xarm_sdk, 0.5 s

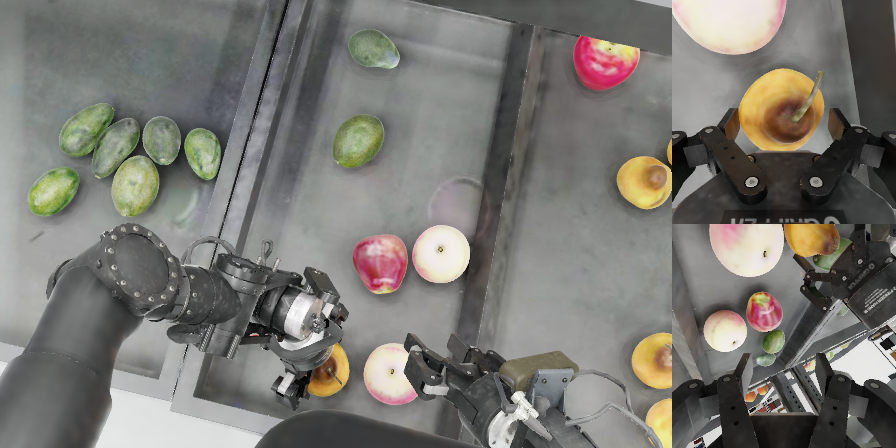R 302 -40 190, 49 61 -63, -34 79 50, 61. L 252 92 35, -8 -16 -98, -98 19 5, 84. Camera 93 17 1297, 27 9 -96, 30 -95 0
right.set_servo_cartesian([301.6, -39.8, 190.5, 141.2, 36.6, 177.5])
right.set_gripper_position(594)
left.set_servo_cartesian([251.8, 92.1, 35.3, 177.4, -10.0, -100.5])
left.set_gripper_position(821)

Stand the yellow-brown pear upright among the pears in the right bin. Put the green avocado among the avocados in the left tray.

right.set_servo_cartesian([274.6, -18.1, 176.6, 153.5, 41.5, 197.8])
right.set_gripper_position(583)
left.set_servo_cartesian([260.4, 112.1, 88.9, 177.3, -9.2, -99.3])
left.set_gripper_position(850)
